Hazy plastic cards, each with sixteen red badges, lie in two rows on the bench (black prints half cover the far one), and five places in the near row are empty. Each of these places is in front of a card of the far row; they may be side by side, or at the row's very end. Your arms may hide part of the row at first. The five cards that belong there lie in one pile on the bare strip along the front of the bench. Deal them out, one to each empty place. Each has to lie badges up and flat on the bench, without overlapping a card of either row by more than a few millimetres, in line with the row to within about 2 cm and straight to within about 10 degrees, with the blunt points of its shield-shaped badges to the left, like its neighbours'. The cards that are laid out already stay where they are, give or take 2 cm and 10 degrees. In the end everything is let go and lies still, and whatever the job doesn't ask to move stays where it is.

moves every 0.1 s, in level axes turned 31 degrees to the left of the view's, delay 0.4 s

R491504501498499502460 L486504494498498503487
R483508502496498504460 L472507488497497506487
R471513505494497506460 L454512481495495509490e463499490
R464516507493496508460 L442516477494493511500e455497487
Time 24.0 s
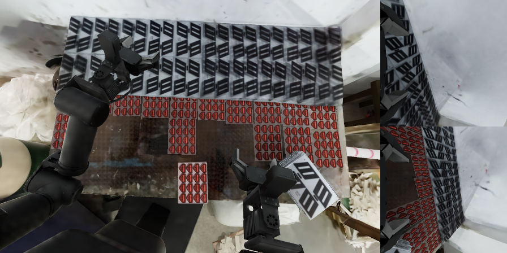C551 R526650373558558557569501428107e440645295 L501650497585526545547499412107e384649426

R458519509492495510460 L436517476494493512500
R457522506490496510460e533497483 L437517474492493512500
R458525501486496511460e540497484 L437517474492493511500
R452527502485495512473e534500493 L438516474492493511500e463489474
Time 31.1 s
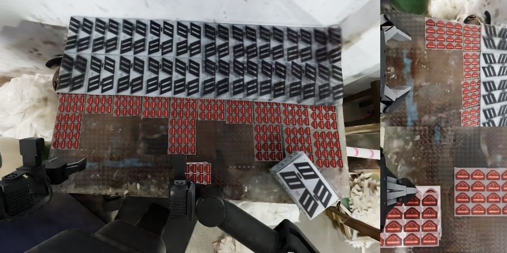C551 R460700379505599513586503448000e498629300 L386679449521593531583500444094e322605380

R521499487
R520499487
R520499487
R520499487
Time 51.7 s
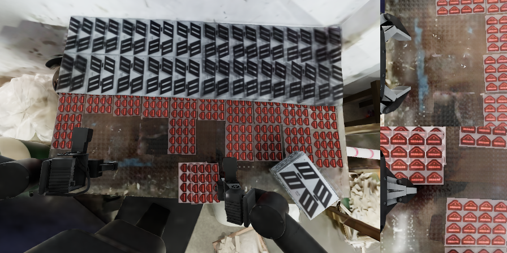C551 R495700355510599511587497451000e506606279 L406684431504600506583500444095e350585479

R476500515
R477500515
R477500515
R477501515
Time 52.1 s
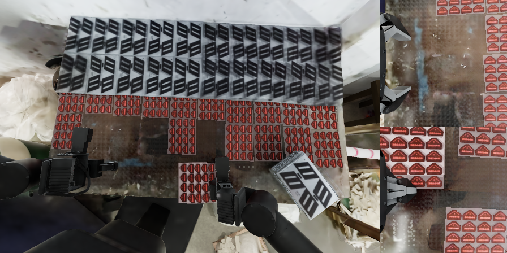C551 R489700359510599510587496451000e505610282 L406684431504600506583500444095e350585479

R476501515
R476501515
R477501515
R478501514
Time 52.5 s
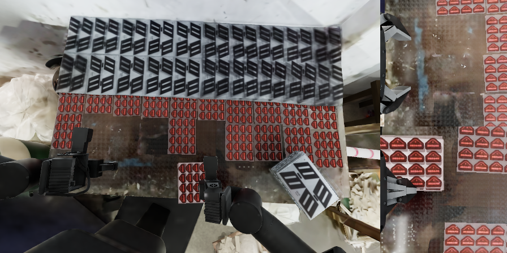C551 R481700364510599511587496451000e504616286 L406684431504600506583500444095e350585479

R478501514
R477501514
R477501514
R477501514e498510520
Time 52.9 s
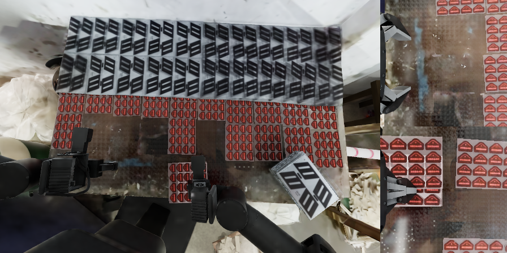C551 R473700370510599511587497451000e502622292 L406684431504600506583500444095e350585479

R478501514e498509521
R480501514
R479501515
R478501514
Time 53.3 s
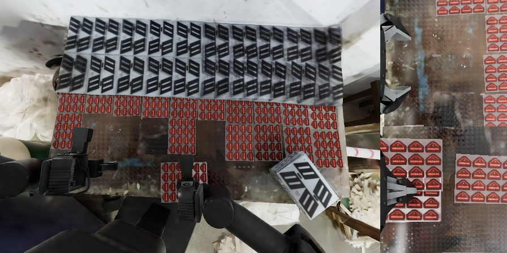C551 R465700375510599511587497451000e500627298 L406684431504600506583500444095e350585479

R478501514
R479502514e497507523
R481502512e500504522
R486501510
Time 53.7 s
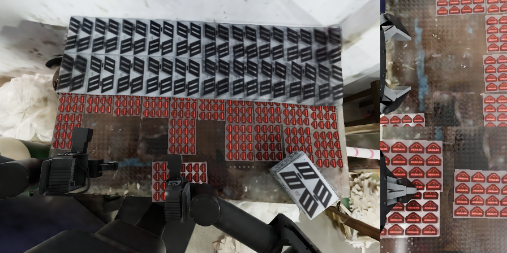C551 R457700381510599511587497451000e498631305 L406684431504600506583500444095e350585479

R493500506
R497500503
hold
hold
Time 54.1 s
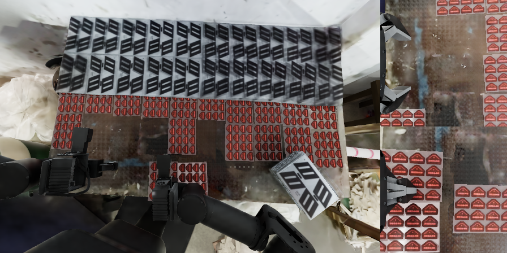C551 R450701385509599511587497451000e496634312 L406684431504600506583500444095e350585479

R507491498 L508504488499499501500
R514481495 L517508476498499502500
R534476489 L526514456495502504500
R547477484e535464477 L532518446494501506500
R557481482501501500500e536456472 L536520440493501506500
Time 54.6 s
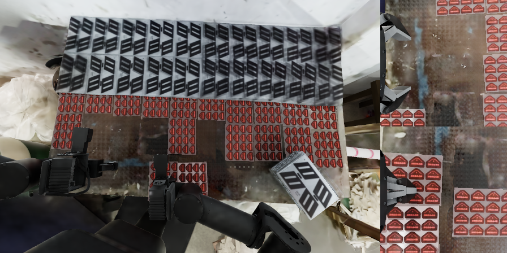C551 R449700386509599511587498451000e496634313 L406685431504600506584500445095e354586479

R559483481 L537520439493501505500e562552472
R561486480501502499500 L538521442493500504500e550547467
R560487480 L537522442493499504500
R560489479 L532520452494499503500
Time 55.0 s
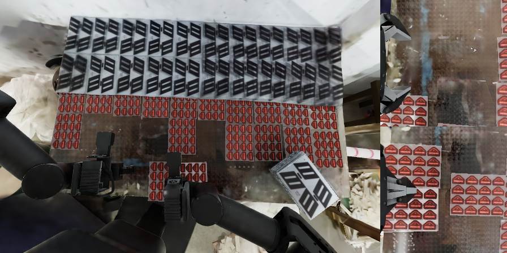C551 R461692381507599511587499451000e504625306 L417690417497600501585504447095e385599482

R560490479500502499500 L526517460495499503500
R550492483 L517515472497499503500
R540494487 L513512479
R526496491 L507509487498500501500
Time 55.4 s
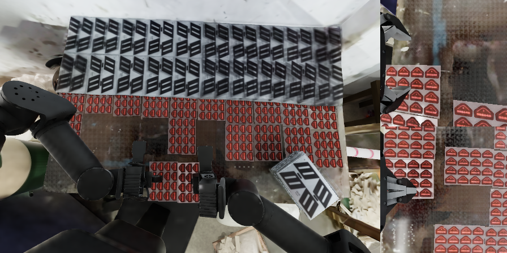C551 R483687372506599512587500451000e512609294 L431699396490599493585505447095e405616471

R520497494 L504507490
R510498497 L503506495
R505499499 L501505495
L499504498
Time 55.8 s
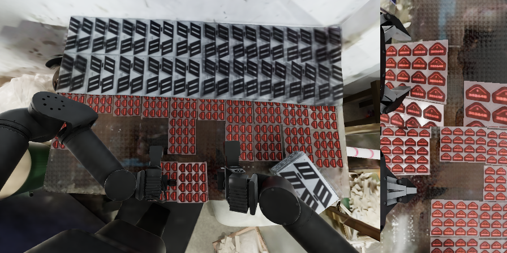C551 R500685366507599511586500449000e513600286 L438705387487599490585506448095e412622463

L498503499
L497502500e503498500
L497502500
L497502501
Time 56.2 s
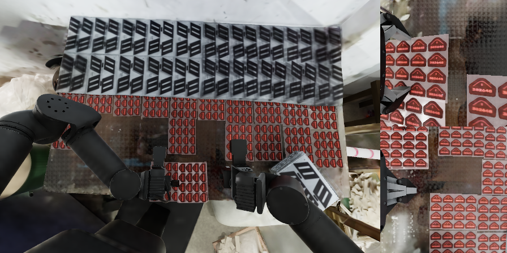C551 R503684365507599511586500449000e513598285 L440706385487598488585505447095e413624461

L497502500
L497502500
L497502501
L497502501
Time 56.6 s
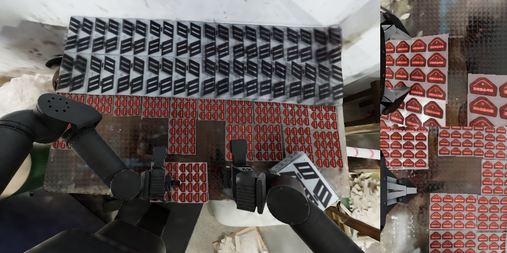C551 R504684365507599511586500449000e513598285 L440706384487598488585504448096e414623461

L489502507
L482503514
L472503520
L467502524
L464502525
L465502525
L464502525e464490517
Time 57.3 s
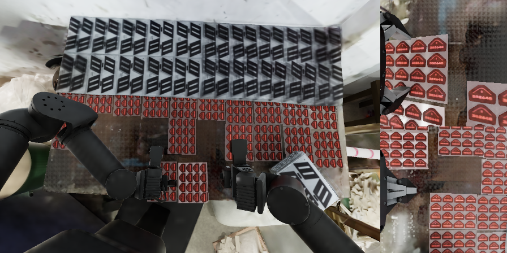C551 R504684365507599511586500449000e513598285 L436706387488598487585504447096e410622464

L464502525e461489516
L462502524500499503500
L462502523
L464502526502499502500
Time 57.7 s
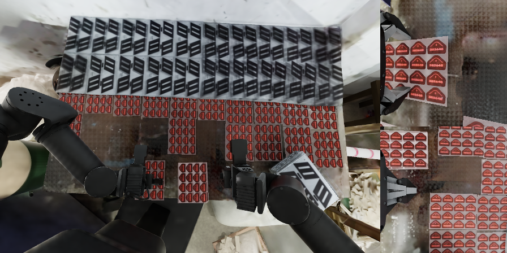C551 R504684365507599511586500449000e513598285 L425706396488599488585503447096e400618471

L464502526
L464502526503499501500
L464502526504499500500e458482504
L463502525504499500500e457481501
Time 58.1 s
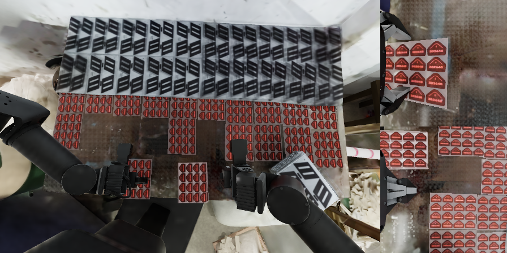C551 R504684365507599511586500449000e513598285 L413706405488598487585503447096e386612477

L461502523503499501500
L461501523
L463501525
L466501527
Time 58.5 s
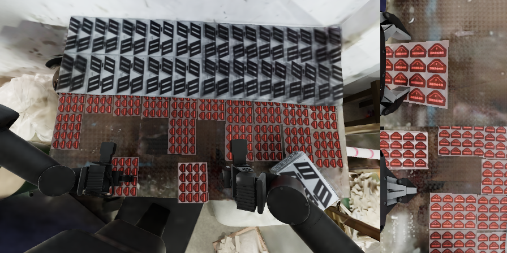C551 R504684365507599511586500449000e513598285 L401707415491599492585503447097e372604480

L466501527
L467501527
L469501526
L476502520
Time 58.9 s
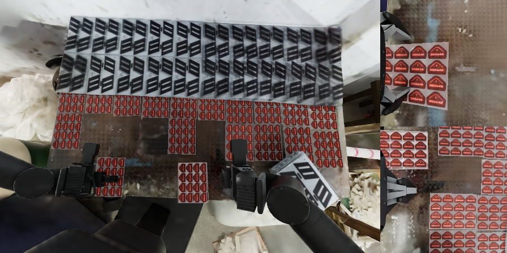C551 R504684365507599511586500449000e513598285 L388707423491599492585504447097e356595479

L482502515
L488501510
L491501509
L496498506
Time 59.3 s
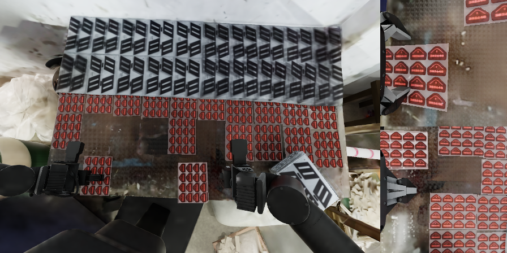C551 R504684365507599511586500449000e513598285 L377707431490599492585504447097e343586474

L499495504
L513496510506500494500
L528498515511501488500
L530500514513501488500
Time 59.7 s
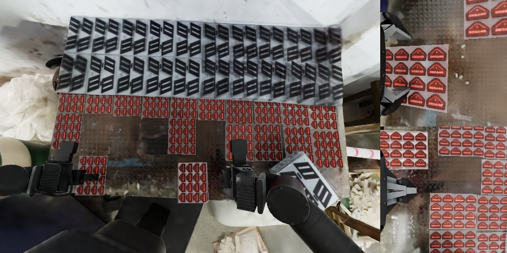C551 R504684365507599511586500449000e513598285 L372706434490599493585505448097e338583471

L528500511513501488500
L515503503506501493500
L500506495
L497506497
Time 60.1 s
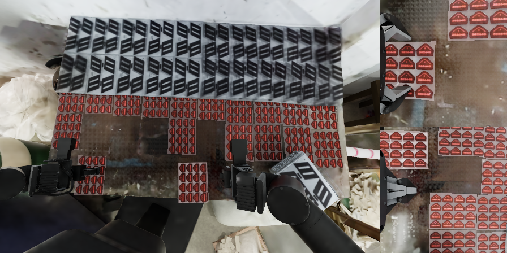C551 R504684365507599511586500449000e513598285 L380705440500600505585502448095e338583471

L498504498
L498502498
L497502498
L497502498
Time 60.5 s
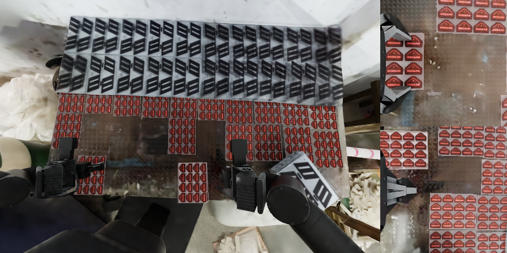C551 R504684365507599511586500449000e513598285 L386706443509599514585499447095e343587474

L497502498
L497501498
L497501498
L497501498
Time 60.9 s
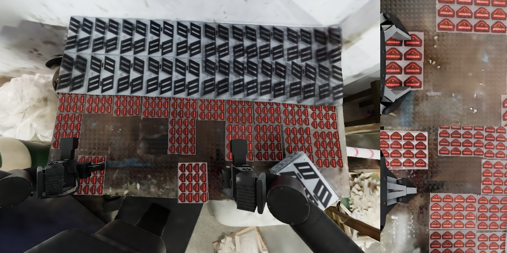C551 R504684365507599511586500449000e513598285 L386707442509599514585499447096e344587474

L497501498
L497501498
L498501499
L499501500501500501500
L505500505
L510500510
L513500514
L515500518
L513500518
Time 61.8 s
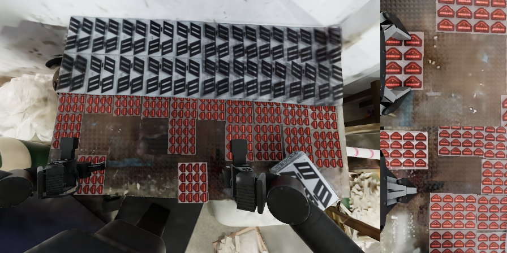C551 R504684365507599511586500449000e513598285 L386707443509599514585500448096e344588475

L512500520
L511500520
L511500520
L511500520
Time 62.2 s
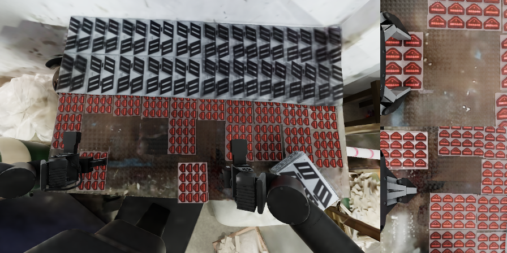C551 R504684365507599511586500449000e513598285 L390707446508599513585500447096e345587475

L511500520
L511500520
L510500520
L510500519
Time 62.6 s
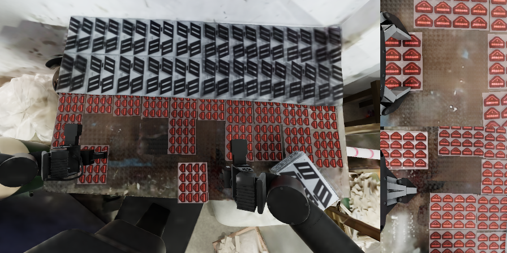C551 R504684365507599511586500449000e513598285 L394707452508599513585500447096e344586475

L510500519
L510500519
L511500519
L511500519
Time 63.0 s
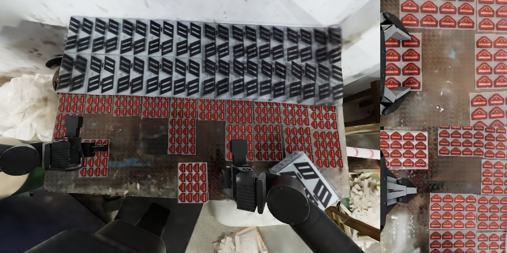C551 R504684365507599511586500449000e513598285 L398707459508599513585500447096e345585476

L511500518
L510500518
L510500518
L511501518
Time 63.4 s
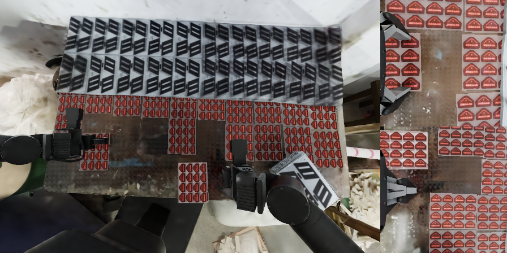C551 R504684365507599511586500449000e513598285 L401707465508599514585500447096e346585476

L511501518
L510500518
L509500518
L509500517
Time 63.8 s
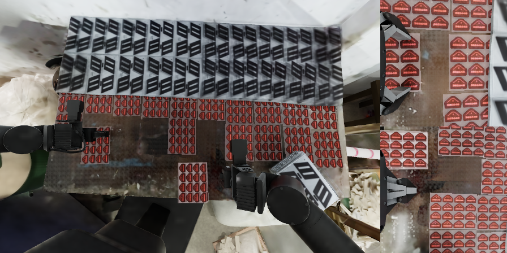C551 R504684365507599511586500449000e513598285 L405707471508599514585500447096e348585477

L510501516
L507501511
L504502508500500501500
L502499504
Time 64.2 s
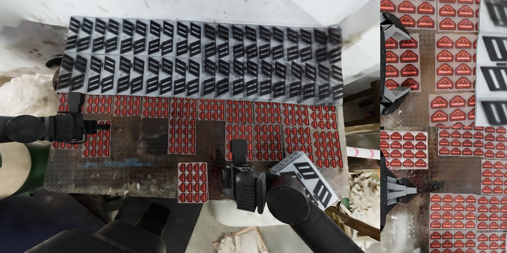C551 R504684365507599511586500449000e513598285 L409707477508599514585500447097e351585479

L502495504500500500500e494501497
L501489503e488498495
L499486500
L498480498
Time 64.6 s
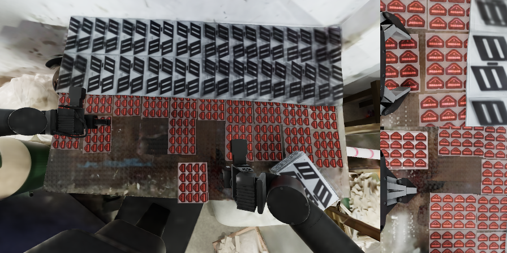C551 R504684365507599511586500449000e513598285 L411707481508599514585500447097e353585480

L501474500
L503482502
L504493502
L502498500
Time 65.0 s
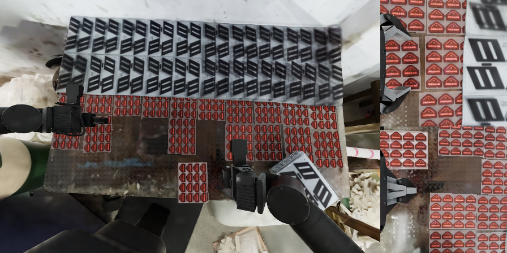C551 R504684365507599511586500449000e513598285 L411703481507599514585501447095e350584478

hold
hold
hold
hold
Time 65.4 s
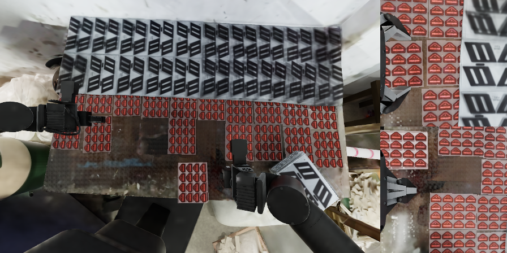C551 R504684365507599511586500449000e513598285 L412697482508599514585500448095e346583477

hold
L498510496500499500500
L496519492500498500500
L492523488499498501500
L492521489
L494516492499499501500
L494512494
L495509496
L496507497
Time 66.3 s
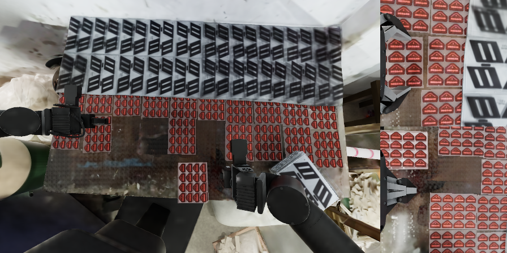C551 R504684365507599511586500449000e513598285 L412702480509599514587500450095e349584478

L493505502500502501500
L490503506500505500500
L492502508500504500500
L495502507
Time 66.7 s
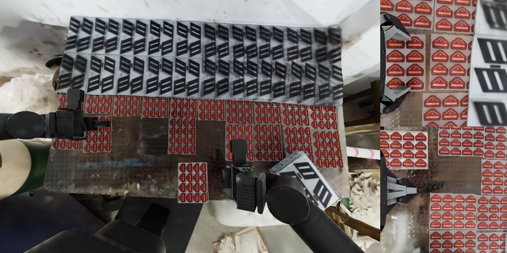C551 R504684365507599511586500449000e513598285 L410706478508599514587500451095e351585479

L499499504
L500496503
L500490502
L501485502
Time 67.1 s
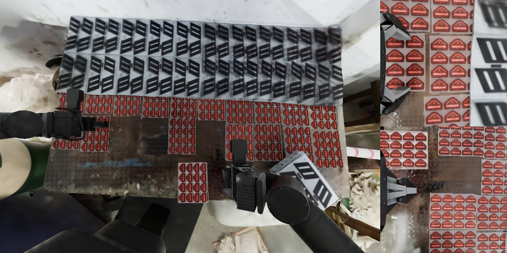C551 R504684365507599511586500449000e513598285 L409707480509599513585499447096e350585478

L502478501
L502474501
L502483502
L501494502
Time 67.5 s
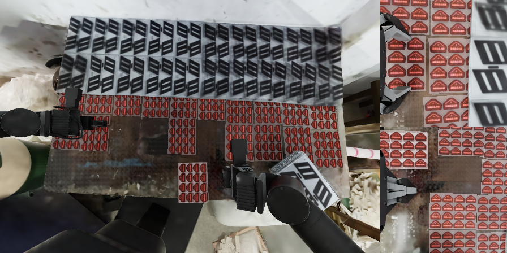C551 R504684365507599511586500449000e513598285 L408704481508599513584500446095e348584477

hold
hold
hold
R489505498
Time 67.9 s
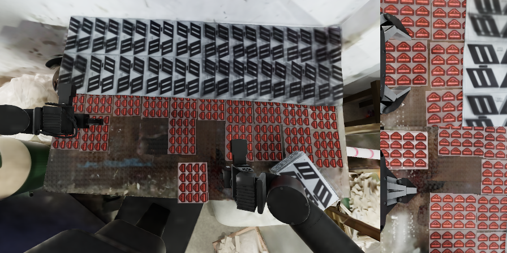C551 R504684365507599511586500449000e513598285 L409697481509599513585500447095e343582475

R477509496
R462519493499500500500
R457525492
R460526493
R471524494499499501500
R483519497
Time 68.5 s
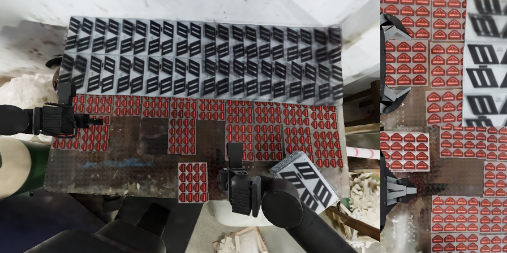C551 R500686364509599512586498448000e512600284 L409697481509599513585500447095e343582475

R488516498
R494512499
R495509500
R497506500
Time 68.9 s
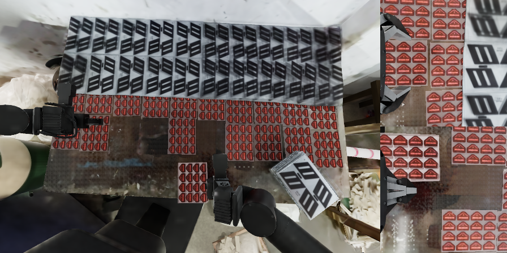C551 R488696362510599511586497449000e510606285 L409697481509599513585500447095e343582475

R497505501
R497503501
R497502501
R497501500
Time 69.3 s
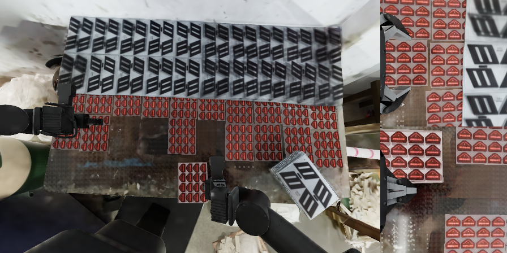C551 R486700362510599511586497449000e509608286 L409697481509599513585500447095e343582475

R498501500
R498501501
R498501501
R498500500
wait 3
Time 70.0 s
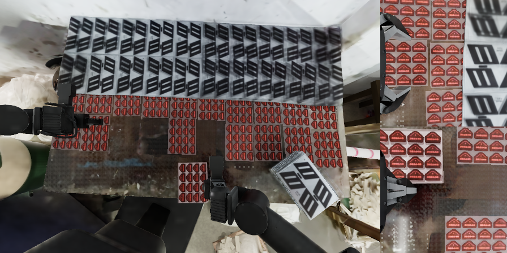C551 R486701362509599511586497449000e509609286 L409697481509599513585500447095e343582475

R496500503
R493500505
R489500507
R488500507
R485500509
R483500511
